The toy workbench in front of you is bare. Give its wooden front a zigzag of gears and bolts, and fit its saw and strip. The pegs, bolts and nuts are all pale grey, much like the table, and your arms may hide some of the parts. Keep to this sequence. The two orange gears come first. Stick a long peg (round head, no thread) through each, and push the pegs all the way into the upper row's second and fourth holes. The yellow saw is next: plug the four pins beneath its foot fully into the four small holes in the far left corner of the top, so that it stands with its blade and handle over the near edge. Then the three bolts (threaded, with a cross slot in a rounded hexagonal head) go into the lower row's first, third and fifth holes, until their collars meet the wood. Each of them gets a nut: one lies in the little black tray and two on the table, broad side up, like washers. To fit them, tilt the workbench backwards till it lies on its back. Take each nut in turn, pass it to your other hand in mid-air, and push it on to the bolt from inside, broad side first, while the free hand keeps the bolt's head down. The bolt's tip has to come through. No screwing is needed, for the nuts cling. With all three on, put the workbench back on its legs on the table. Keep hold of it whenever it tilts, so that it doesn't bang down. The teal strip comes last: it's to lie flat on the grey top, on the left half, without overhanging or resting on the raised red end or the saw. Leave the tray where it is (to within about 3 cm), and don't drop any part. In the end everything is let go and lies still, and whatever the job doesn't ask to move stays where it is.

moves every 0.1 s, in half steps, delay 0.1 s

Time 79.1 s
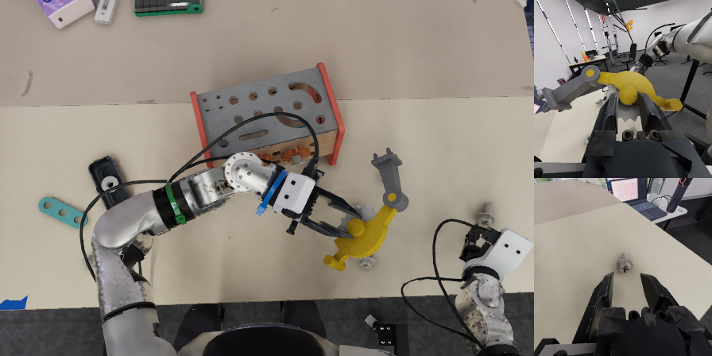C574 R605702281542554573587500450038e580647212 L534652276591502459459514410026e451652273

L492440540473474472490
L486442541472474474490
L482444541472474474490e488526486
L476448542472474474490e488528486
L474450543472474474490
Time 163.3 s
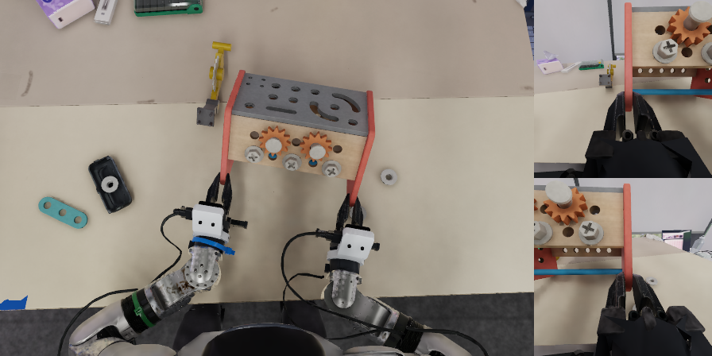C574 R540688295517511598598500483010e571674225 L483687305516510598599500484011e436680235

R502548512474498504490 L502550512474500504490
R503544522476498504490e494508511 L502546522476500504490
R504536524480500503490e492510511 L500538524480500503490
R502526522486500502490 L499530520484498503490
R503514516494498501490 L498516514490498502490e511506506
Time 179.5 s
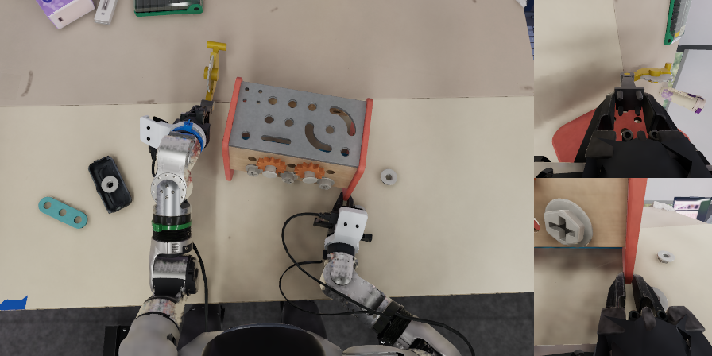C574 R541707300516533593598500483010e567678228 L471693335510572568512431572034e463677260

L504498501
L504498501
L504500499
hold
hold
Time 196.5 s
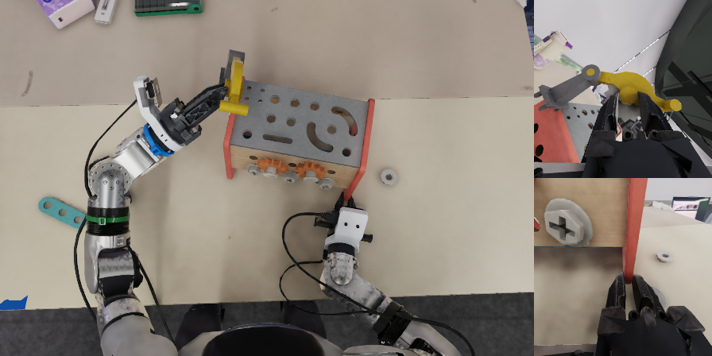C574 R541707300517533593598500482010e567678228 L490643324581466548502420440026e443669260

L517470479502508473490e536528498
L504478489503504483490e531520501
L501490492505502493490
L495500497
L501500496506502497490
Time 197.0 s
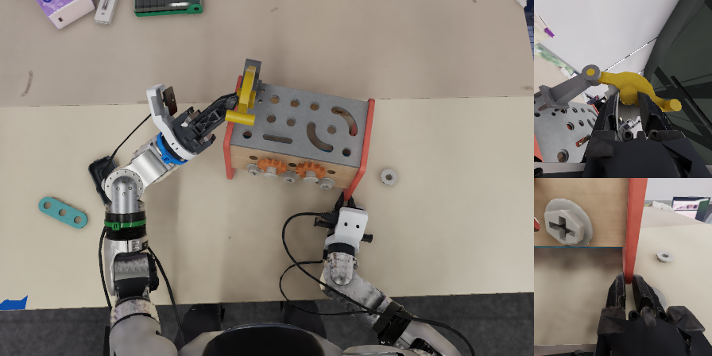C574 R541707300517533593598500482010e567678228 L492643321578459547492419442026e448673260

L503498493505504495490
L501498496505502495490
L502496498
L504492497
L504490499
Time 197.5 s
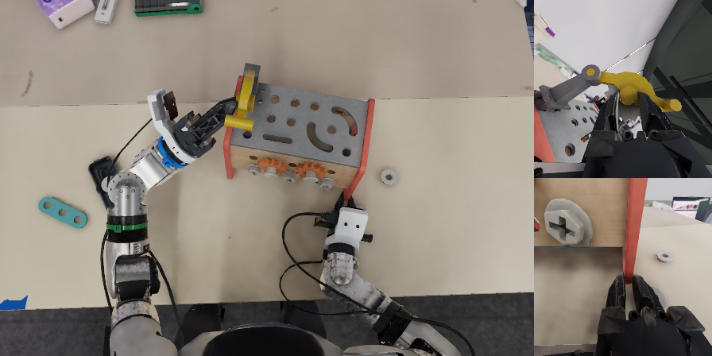C574 R541707300517533593598500482010e567678228 L491645321578457546491420440026e448674259

L504490497
L504490497
L504490497
L504490497
L504490497
L502492498
L500492498
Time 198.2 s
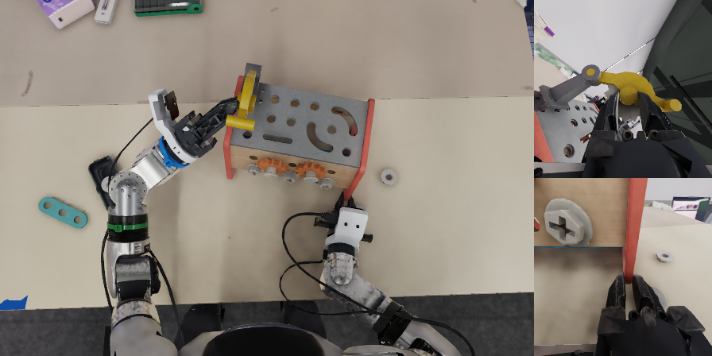C574 R541707300517533593598500482010e567678228 L492645321578457546491420440026e448674259

L500494498
L500496500
hold
hold
hold
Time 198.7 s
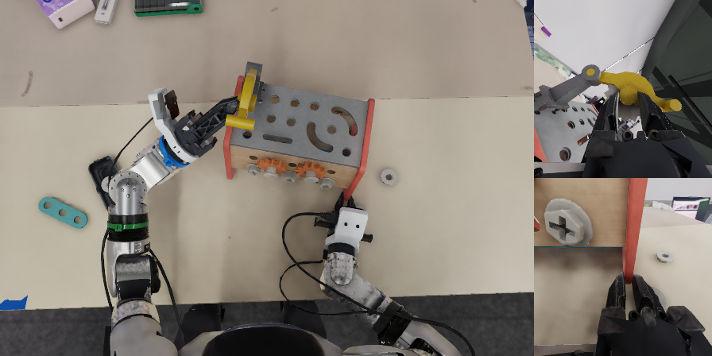C574 R541707300517533593598500482010e567678228 L492644321578456545490421440026e448674259

hold
L498500502497500496490
L498500502497500492490
L498500502496500490490
L496502503496498490490
L494504503497498494490
L496502503
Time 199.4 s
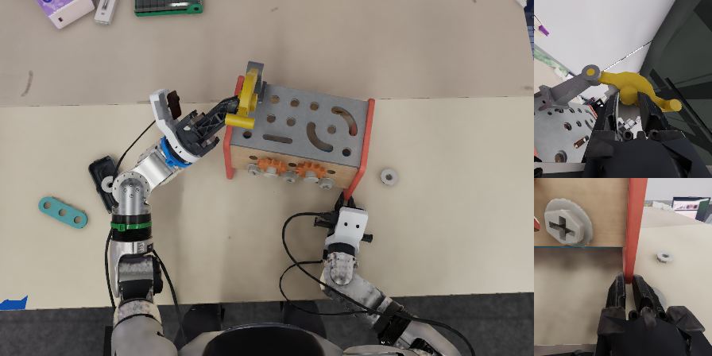C574 R541707300517533593598500482010e567678228 L492644321576453545486421441026e449675259

L496502501
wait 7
L500502500
L500504502
L498506502500500498490
L498508502
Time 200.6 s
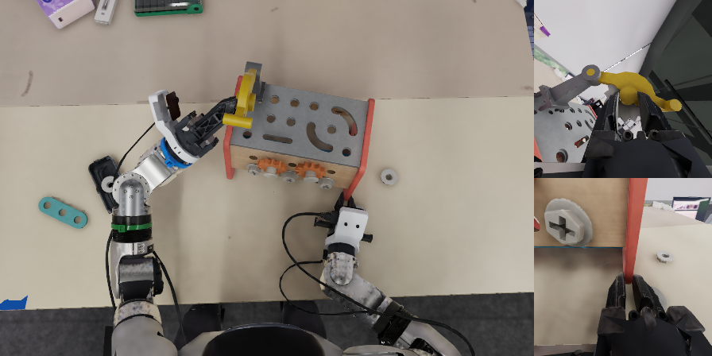C574 R541707300517533593598500482010e567678228 L491644321575452546485421441026e449675259

L500508502
L504508501
L504506501
L504506501
L502504502
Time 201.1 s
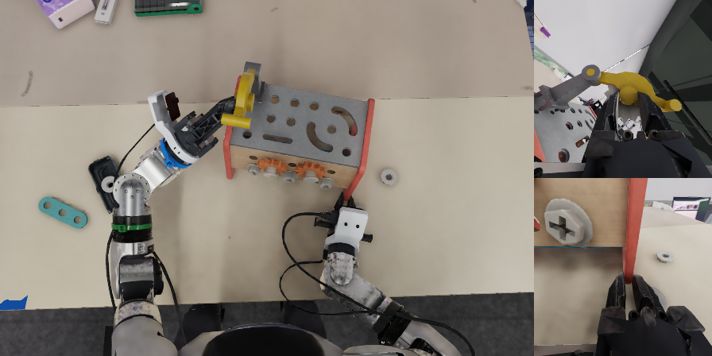C574 R541707300517533593598500482010e567678228 L491645321574452546485421441026e449675258

hold
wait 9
L500500500
L502502500
L502504500
L500504500
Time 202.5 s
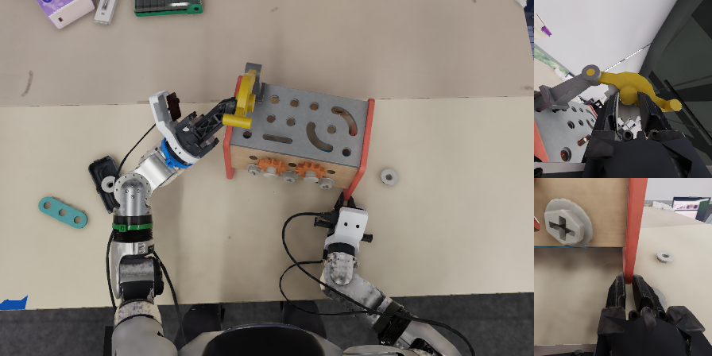C574 R541707300517533593598500482010e567678228 L492645321575452546485420441026e449675258

L498504500
L498506500
L498506502
L498506502
L498506502498502500490
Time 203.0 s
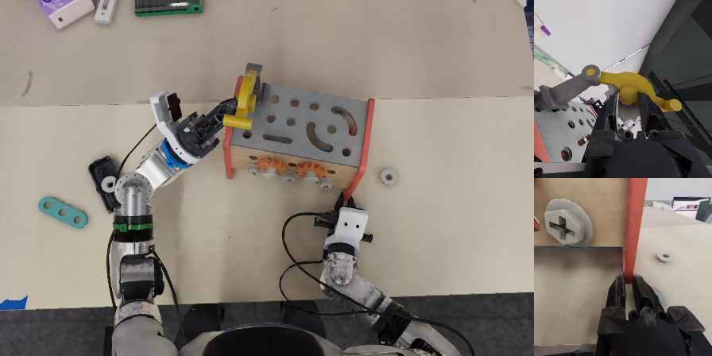C574 R541707300517533593598500482010e567678228 L492646321575452546485421441026e450675258

L498504500
L500506500e508502501
L500504500e508504501
hold
hold
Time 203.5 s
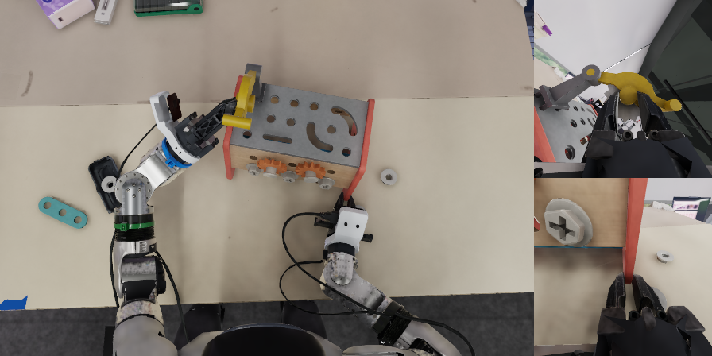C574 R541707300517533593598500482010e567678228 L491647321575452546485420442026e450675259

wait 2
L502502498
L502504498
L502506498
L502510500
L502512500
L502514500
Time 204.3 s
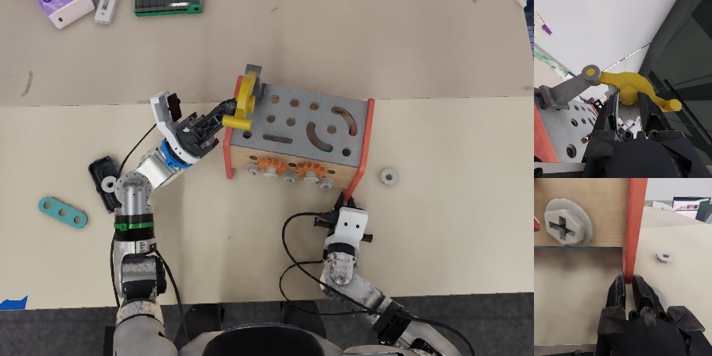C574 R541707300517533593598500482010e567678228 L491647321575452545484421441026e450676259

L502512500
L502510500
L502508500
L502506500
L502506500
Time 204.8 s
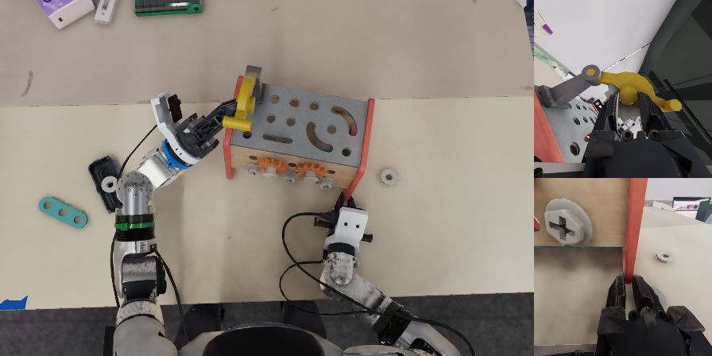C574 R541707300517533593598500482010e567678228 L491648321575452545484421441026e451676259

L502506500
L502504500
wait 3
L502502498500498500521
L502502498500498500521
L500500500500498500517
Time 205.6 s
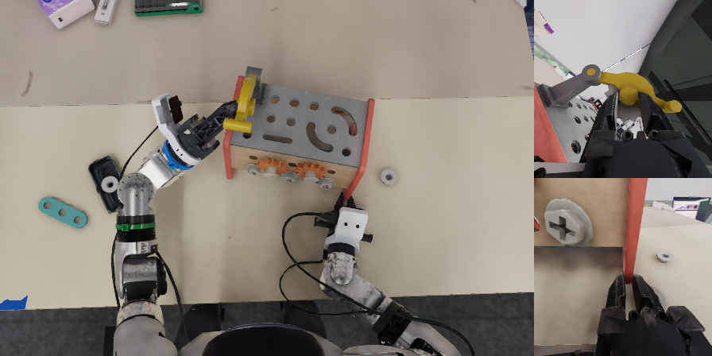C574 R541707300517533593598500482010e567678228 L492649321575452545484420442043e451676258

L496498503
L496498503
L496498503
L496498501
hold
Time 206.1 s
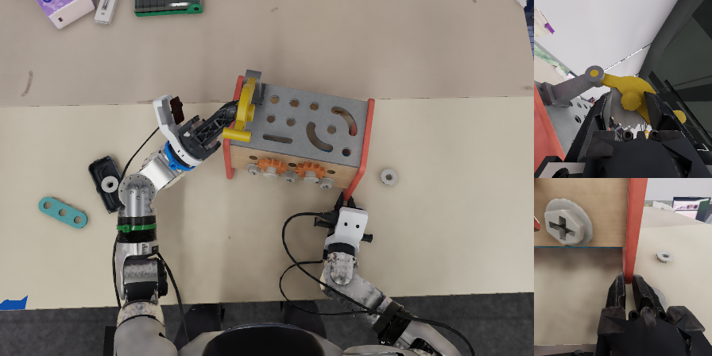C574 R541707300517533593598500482010e567678228 L492649321575452546484420442045e450677257

hold
L482510489
L464522479
L456520469502496510500
L457510462503490520500
L475494468503484530500
L492484475504480536500
